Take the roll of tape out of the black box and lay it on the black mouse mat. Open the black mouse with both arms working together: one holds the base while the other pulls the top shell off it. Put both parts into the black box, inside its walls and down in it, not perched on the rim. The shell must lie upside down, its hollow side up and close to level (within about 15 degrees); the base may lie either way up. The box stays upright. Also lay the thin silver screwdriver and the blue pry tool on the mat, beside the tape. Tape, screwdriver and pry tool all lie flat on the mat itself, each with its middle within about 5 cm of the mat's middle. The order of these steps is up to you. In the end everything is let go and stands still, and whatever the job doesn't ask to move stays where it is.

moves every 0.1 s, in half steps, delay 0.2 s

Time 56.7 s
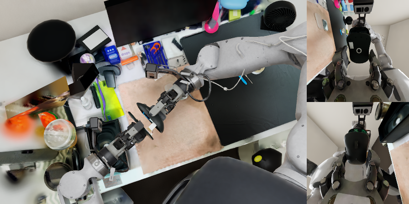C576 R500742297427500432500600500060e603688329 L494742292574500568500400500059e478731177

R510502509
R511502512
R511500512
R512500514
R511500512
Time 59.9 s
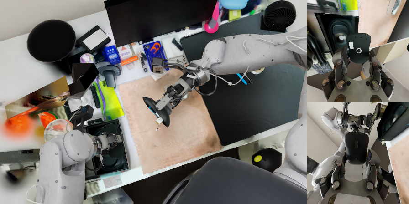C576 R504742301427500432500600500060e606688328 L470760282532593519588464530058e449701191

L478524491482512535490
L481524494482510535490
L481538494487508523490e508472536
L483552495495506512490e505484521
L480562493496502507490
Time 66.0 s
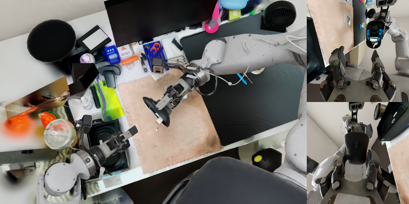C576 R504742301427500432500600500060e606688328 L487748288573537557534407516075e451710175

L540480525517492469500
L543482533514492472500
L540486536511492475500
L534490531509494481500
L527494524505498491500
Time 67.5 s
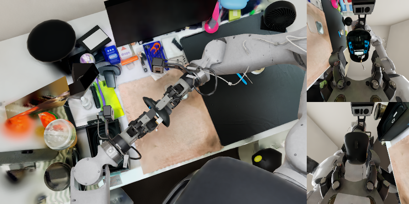C576 R504742301427500432500600500060e606688328 L504742302573500568500400500075e466723182

L501500501500500500460
L504500501500500500460
L504500501500500500460
L504498501500500500460
hold
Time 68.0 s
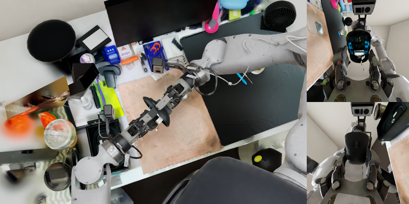C576 R504742301426501432500600500060e606688328 L504742302573500568500400500056e466723183

hold
hold
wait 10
R499500499500500500519
R499500499500500500519
R500500497500500500515
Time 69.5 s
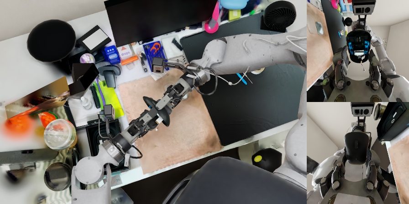C576 R504742301426500432500600500060e606688328 L504742302573500568500400500056e466723183

R500502500
hold
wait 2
R515502513 L481506485495504509490
R530502527 L463508469491506516490
R536502538 L453510471487508526490
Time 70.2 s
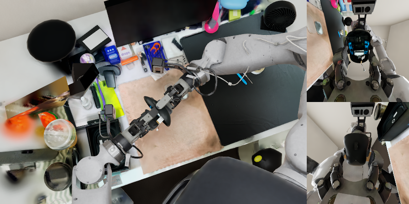C576 R505742301427500432500600500077e607688328 L505742302574502567501400501056e465722183

R536502538 L461514478483510531490
R536500538 L464514484482510532490
R536500538 L465516485482510532490
R520502523 L465516485483512533490
R506502508 L465516482483512533490
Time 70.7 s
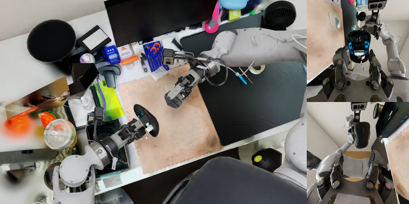C576 R513742309427500432500600500077e610687327 L496747296575529559526404515056e456715181

Re507508495 L464514484483512531490e481470515
Re507510495 L464516484483512531490e485472519
L465512488483510531490
L467514486482510532490
L467514486482512532490
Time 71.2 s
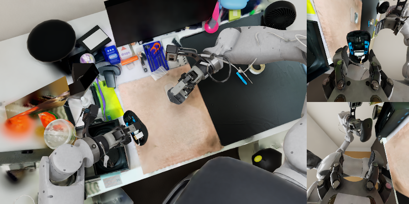C576 R515742311426500432501600500077e611688326 L486752290566562542556422527056e450705186

L467514486483512531490
L467514486482510532490
L467516483482510532490
L467516486482512532490
L465516485480512531490
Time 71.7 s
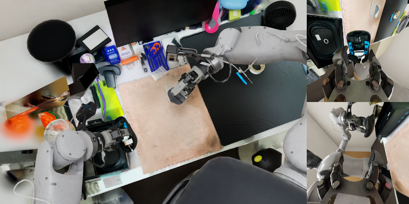C576 R515742311426500432500600500077e611688326 L478757286550583525577444531056e448697192

L467514486480512531490
L465516485482510532490
L468516485482510532490e505452539
L470516486480512531490e509450543
L470516489481512534490
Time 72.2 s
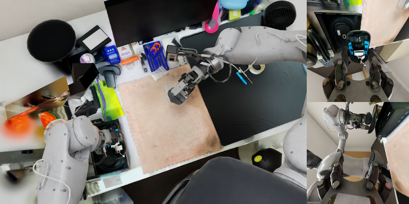C576 R515742311426500432500600500077e612688326 L470762282526596506592473530056e448689201

L474518490482510532490
L480534490488508519490
L478542491496504507490e509496514
Re504508496 L484536491e503494505
Re505510494 L488526495
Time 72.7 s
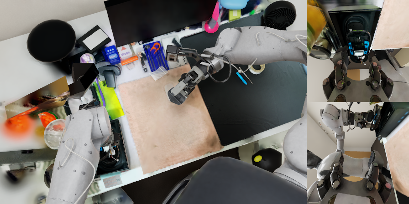C576 R515742311426500432500600500077e612688326 L464768279504600491597499524056e452683210

L497526500
L501526499
L501522499
L500516500e508496510
L500514500e506492511
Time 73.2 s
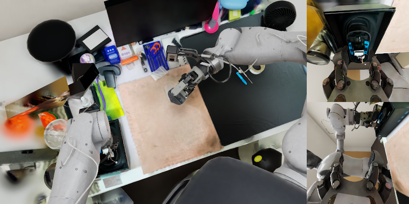C576 R515742311426500432500600500077e612689326 L462776278503600491597499524056e453684211

L494508500
L497508500
L499510501
L500512500
L500508500499500501514
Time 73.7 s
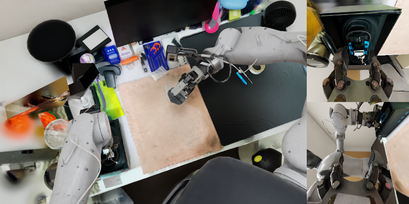C576 R515742311426500432500600500077e612689326 L462779278503600491597500524056e454684212

L500502500499500501511
L500502497500500500509
hold
hold
hold
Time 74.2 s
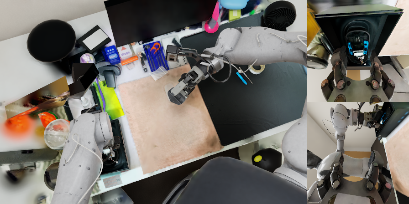C576 R515742311426500432500600500077e612689326 L463780279502600491597500523066e455684213

hold
hold
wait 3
L501474501
L501446501
L499430504
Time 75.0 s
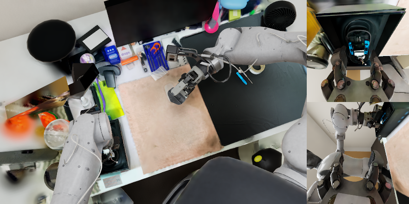C576 R515742311426500432500600500077e612689326 L462780278502600491597500524066e454684212

L499432504
L500434503
L500432503
L500458503e496464502
L500484503e502478504
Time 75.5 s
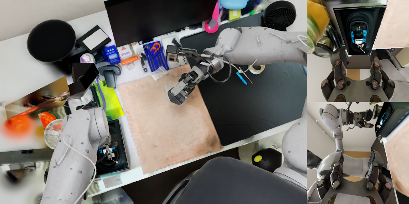C576 R515742311426500432500600500077e612689326 L462762278502600490597500524066e451675210

hold
hold
L504500501
L504500501
hold
hold
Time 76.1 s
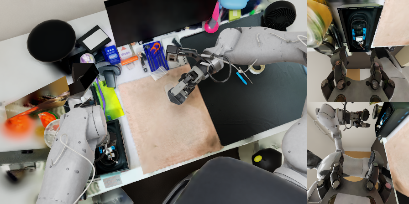C576 R515742311426500432500600500077e612689326 L462760278502600491597500524066e450672210

hold
hold
hold
hold
hold
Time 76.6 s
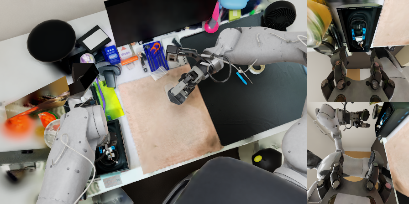C576 R515742311426500432500600500077e612689326 L462760278502600491597500524066e450671210

hold
hold
hold
hold
hold
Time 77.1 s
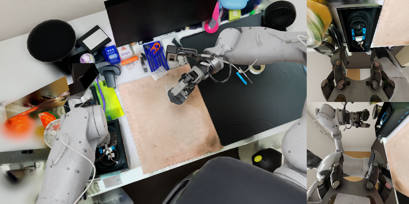C576 R515742311426500432500600500077e612689326 L462760278502600491597500524066e450671210

hold
hold
hold
hold
hold
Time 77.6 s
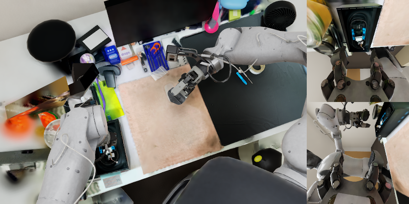C576 R515742311426500432500600500077e612689326 L462760278502600491597500524066e450671210

done
